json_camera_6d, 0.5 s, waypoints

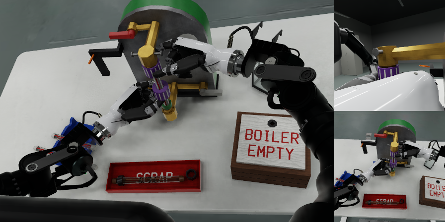R -30 -92 678, -96 20 -20, -29 -70 66, 36, tips -42 122 189, -44 176 205, -49 122 152, -69 128 142, -89 134 133. L -8 -36 761, 87 -28 -40, 0 -82 57, 14, tips 37 103 197, 40 153 209, 44 111 154, 66 116 149, 87 119 142. Camera 714, -22 -54 -81
{"right": {"position": [-0.030, -0.092, 0.678], "rotation": [0.007, -0.689, -0.725, -0.287, -0.696, 0.658], "gripper": 0.036, "thumb": [-0.042, 0.122, 0.189], "index": [-0.044, 0.176, 0.205], "middle": [-0.049, 0.122, 0.152], "ring": [-0.069, 0.128, 0.142], "little": [-0.089, 0.134, 0.133]}, "left": {"position": [-0.008, -0.036, 0.761], "rotation": [0.487, 0.501, 0.716, -0.003, -0.818, 0.575], "gripper": 0.014, "thumb": [0.037, 0.103, 0.197], "index": [0.040, 0.153, 0.209], "middle": [0.044, 0.111, 0.154], "ring": [0.066, 0.116, 0.149], "little": [0.087, 0.119, 0.142]}}

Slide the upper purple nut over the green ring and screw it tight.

{"right": {"position": [-0.031, -0.094, 0.678], "rotation": [-0.005, -0.696, -0.718, -0.311, -0.681, 0.662], "gripper": 0.025, "thumb": [-0.042, 0.122, 0.189], "index": [-0.044, 0.176, 0.205], "middle": [-0.049, 0.122, 0.151], "ring": [-0.069, 0.128, 0.142], "little": [-0.089, 0.134, 0.133]}, "left": {"position": [-0.008, -0.037, 0.761], "rotation": [0.488, 0.501, 0.715, -0.004, -0.818, 0.575], "gripper": 0.000, "thumb": [0.037, 0.103, 0.197], "index": [0.040, 0.153, 0.209], "middle": [0.044, 0.111, 0.154], "ring": [0.066, 0.116, 0.149], "little": [0.087, 0.119, 0.142]}}
